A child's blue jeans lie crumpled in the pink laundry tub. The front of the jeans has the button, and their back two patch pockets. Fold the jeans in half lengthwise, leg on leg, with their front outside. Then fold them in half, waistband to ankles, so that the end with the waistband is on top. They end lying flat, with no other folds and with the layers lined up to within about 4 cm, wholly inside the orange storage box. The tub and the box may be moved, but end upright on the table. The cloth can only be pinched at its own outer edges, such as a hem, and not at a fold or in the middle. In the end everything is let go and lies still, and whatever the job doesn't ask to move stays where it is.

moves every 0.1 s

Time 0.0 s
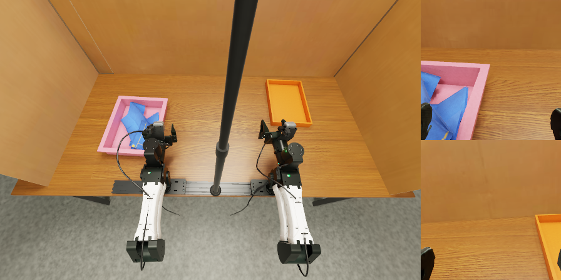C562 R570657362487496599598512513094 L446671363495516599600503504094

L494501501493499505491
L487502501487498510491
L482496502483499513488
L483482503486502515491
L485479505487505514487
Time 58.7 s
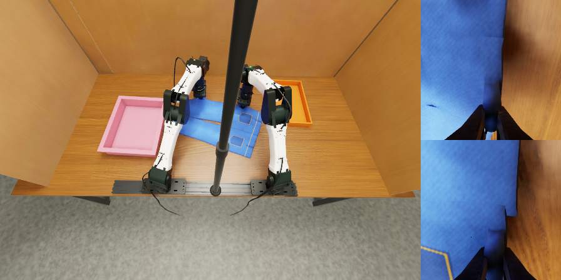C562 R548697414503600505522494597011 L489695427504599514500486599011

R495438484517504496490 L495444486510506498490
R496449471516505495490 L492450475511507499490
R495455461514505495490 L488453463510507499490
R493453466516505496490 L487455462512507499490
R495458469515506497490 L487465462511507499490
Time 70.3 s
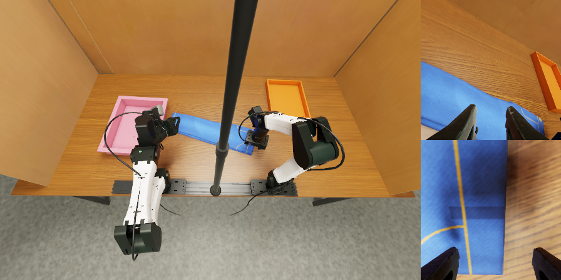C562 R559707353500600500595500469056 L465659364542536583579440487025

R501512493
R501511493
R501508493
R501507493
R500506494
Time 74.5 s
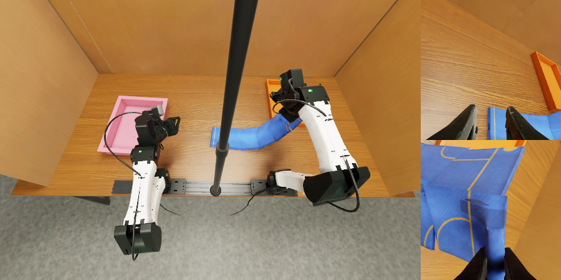C562 R593641366551575543562434543011 L465659364542536583579440487025

R515456506507483498490
R514457506508482496490
R513456506509482494490
R512457506510481491490
R511457506511481489490
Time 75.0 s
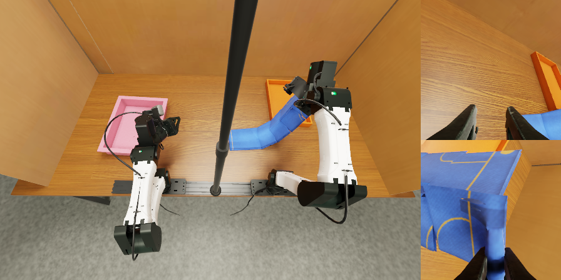C562 R601628369547566558552426542011 L465659364542536583579440487025

R511457504510481486490
R511458504510481484490
R511457504510481480490
R510458504510482478490
R508463503508482483490
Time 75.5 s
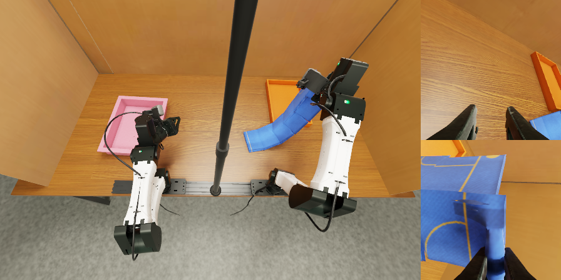C562 R609612372548546575529411536011 L465659364542536583579440487025

R509469503506483489490
R508468506506482493490
R505459509509480493490
R503454510512479492490
R501453510512478491490
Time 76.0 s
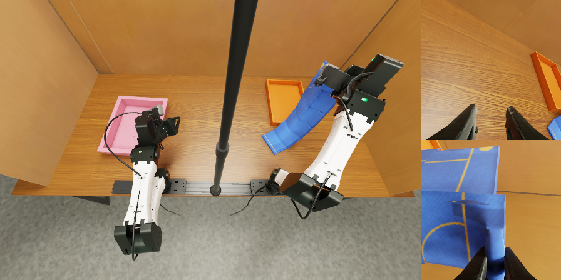C562 R619603374540537584518407532011 L465659364542536583579440487025

R501453509512477489490
R501452509512476488490
R501452509512475486490
R499451509512474484490
R498452508511473483490
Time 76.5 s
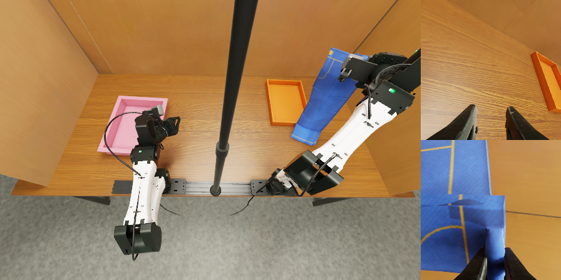C562 R628589378524522595501402522011 L465659364542536583579440487025

R498453507511472482490
R491464503509478486490
R484476500506484490490
R481482497504490492490
R485482496504494493490
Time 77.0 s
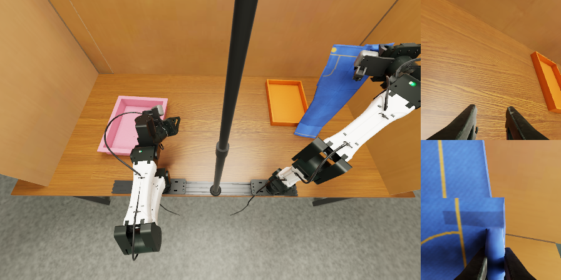C562 R630582381508514599489402515011 L465659364542536583579440487025

R489485496503496494490
R490485496503497495490
R492487496502498496490
R495492497502499497490
R497496498
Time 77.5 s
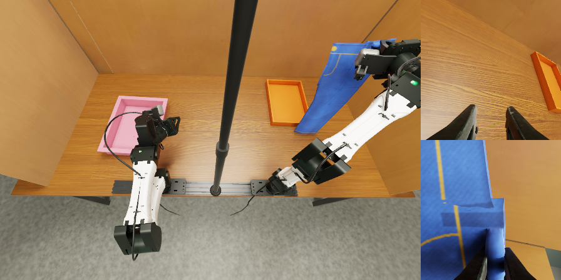C562 R627578380505511599484402512011 L465659364542536583579440487025

R498499498
R498500498
R499500498
hold
R501504501
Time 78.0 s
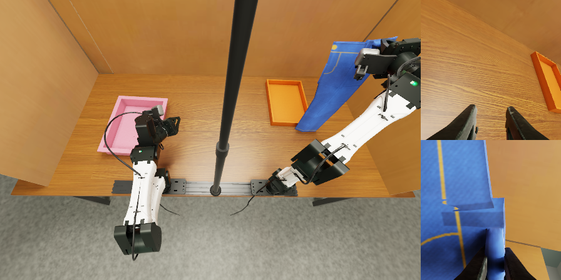C562 R627577380505510599483402511011 L465659364542536583579440487025

R502504501
R502503501
R501502500
R501502500
R501502500
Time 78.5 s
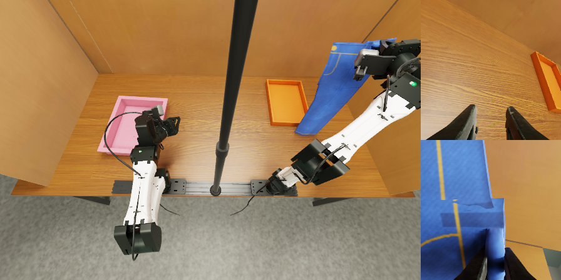C562 R627578380505511599483402511011 L465659364542536583579440487025

hold
hold
hold
hold
hold
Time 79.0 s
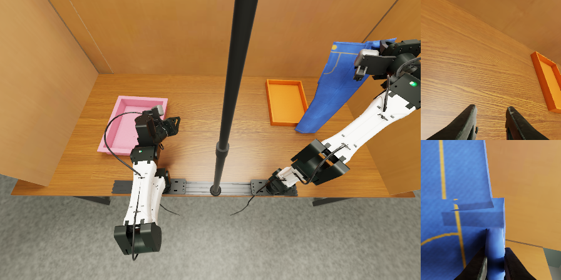C562 R627578380505511599484402511011 L465659364542536583579440487025

hold
hold
hold
hold
hold
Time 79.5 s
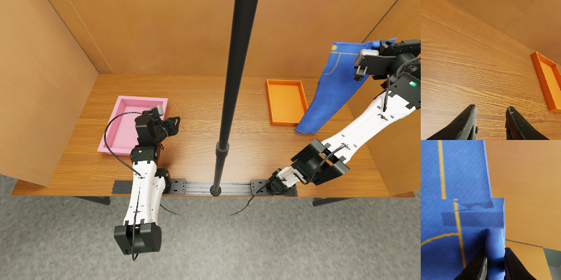C562 R627578380505511599484402511011 L465659364542536583579440487025

hold
hold
hold
hold
hold
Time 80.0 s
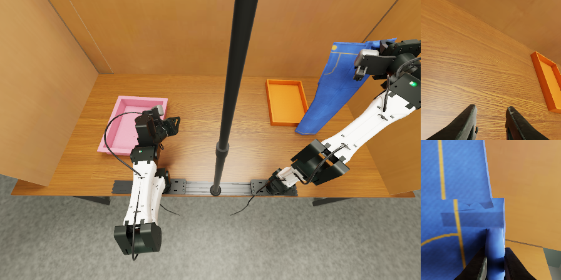C562 R627578380505511599484402511011 L465659364542536583579440487025

hold
hold
hold
hold
hold
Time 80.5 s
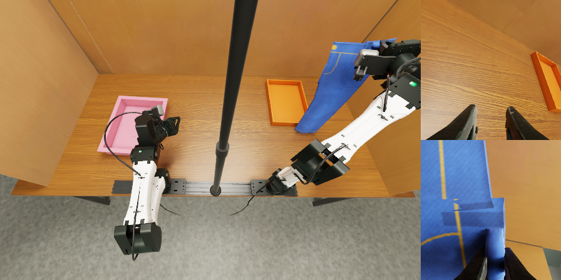C562 R627578380505511599484402511011 L465659364542536583579440487025

hold
hold
hold
hold
hold
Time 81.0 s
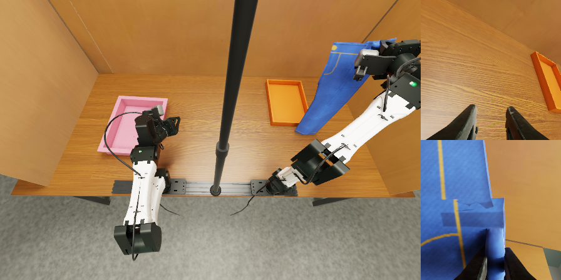C562 R627578380505511599484402511011 L465659364542536583579440487025

hold
hold
hold
hold
hold
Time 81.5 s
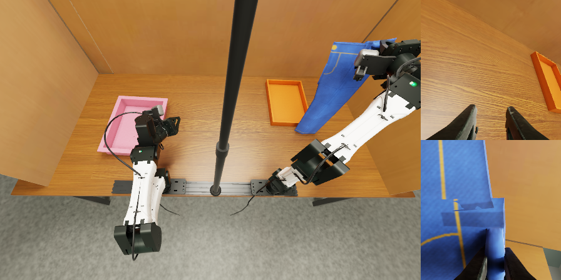C562 R627578380505511599484402511011 L465659364542536583579440487025

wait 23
R499506514499500501490
R498512528499499502490
R499516532499500503490
R501523538498500505490
R503526542498501506490
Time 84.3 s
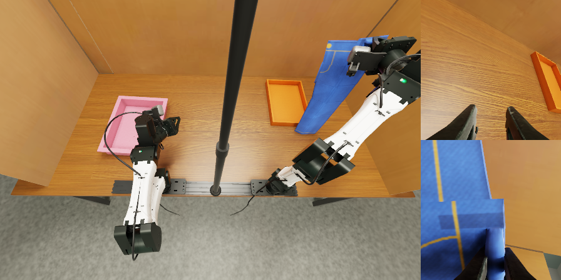C562 R626581388504509600483402510011 L465659364542536583579440487025

R503523539498501506490
R503524541497501507490
R503523543498501507490
R502521540498500506490
R502523541497501507490
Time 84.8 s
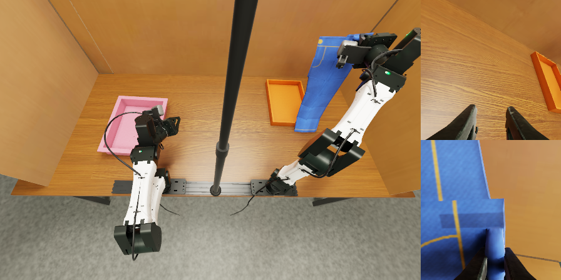C562 R627588403504510599489401510011 L465659364542536583579440487025

R501522543498501506490
R499517540499501505490
R499516540499501505490
R499512542500501505490
R498507538501500504490
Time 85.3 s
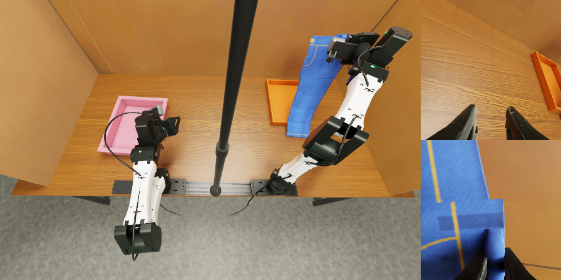C562 R628596418504513599496401513011 L465659364542536583579440487025

R497509538501500504490
R496510540501500504490
R494508536501500504490
R494514537
R495516538
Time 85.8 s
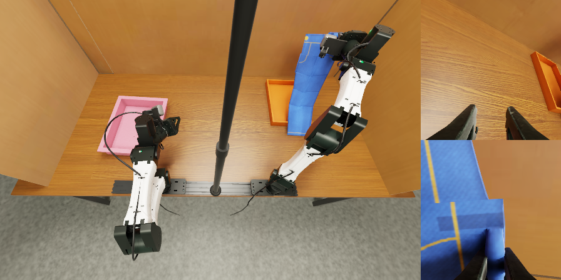C562 R628603431504513599501401513011 L465659364542536583579440487025

R494515535
R494521536501499500490
R494522537
R493519534
R492522535
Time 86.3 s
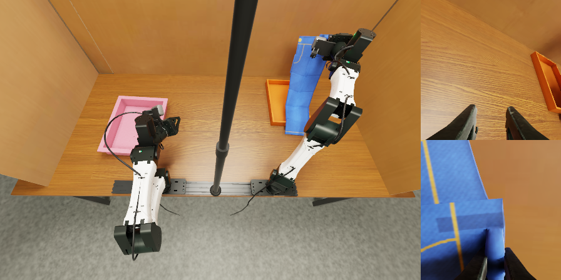C562 R629613443504513599501401513011 L465659364542536583579440487025

R492521537
R492518534
R492522535
R492523537
R492520534
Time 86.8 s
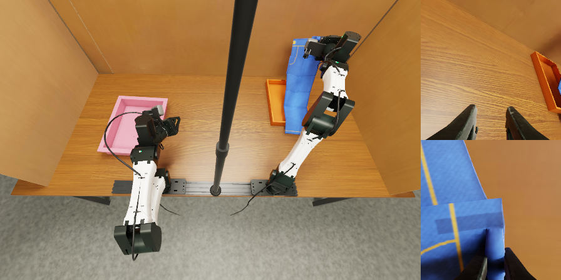C562 R629622455504513599501401513011 L465659364542536583579440487025

R491523535
R491522535
R491520534
R491514525
R491512521
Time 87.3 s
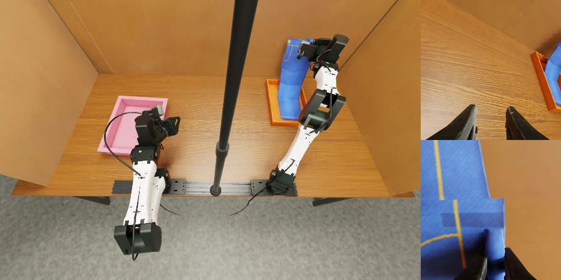C562 R629631464504513599501401513011 L465659364542536583579440487025

R491508520
R490509520
R489512519
R489512517
R490510516
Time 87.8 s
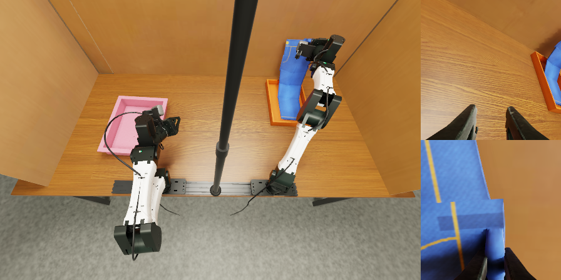C562 R629634469505512599500401512011 L465659364542536583579440487025

R490509515
R489510515
R489512515
R489511513
R489509511
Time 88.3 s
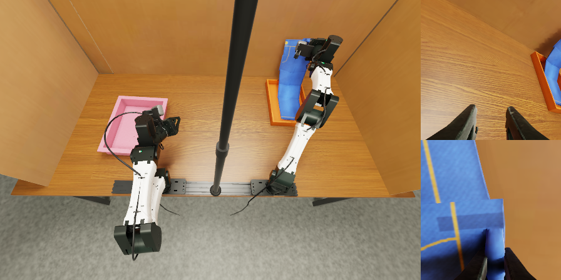C562 R629635471505512599500401512011 L465659364542536583579440487025

R489507509
R489505508
R489506508
R489506508
R491507507
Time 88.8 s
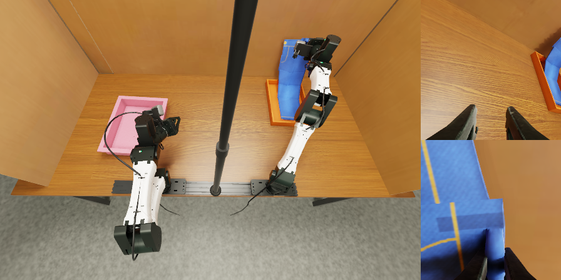C562 R627636473504511599500401511011 L465659364542536583579440487025

R495505504
R499503501
hold
R501498500
R501498500
